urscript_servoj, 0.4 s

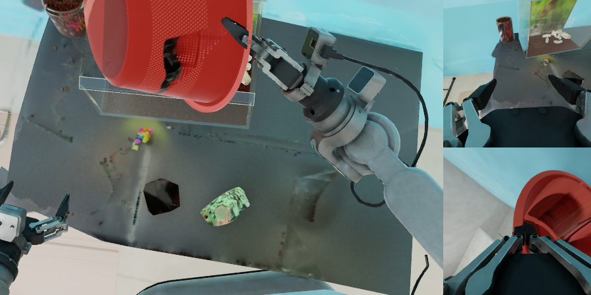R joints -65 52 2 106 100 -7 -43, 432 -27 471, 49 71 50, 59 15 -79, 5. L joints 121 -49 -41 -114 -32 0 8, 286 319 123, 75 -24 -61, -31 -95 0, 100. Camera 135 6 1226, 18 -2 -98, -9 -100 0
servoj([-1.1344, 0.9152, 0.0339, 1.8473, 1.7508, -0.1166, -0.7528]) # right
rq_move(242) # right
servoj([2.1119, -0.8494, -0.7144, -1.9814, -0.5535, 0.0042, 0.1411]) # left
rq_move(0) # left

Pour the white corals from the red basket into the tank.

servoj([-1.1339, 0.9189, 0.0299, 1.8440, 1.7516, -0.1206, -0.7522]) # right
rq_move(255) # right
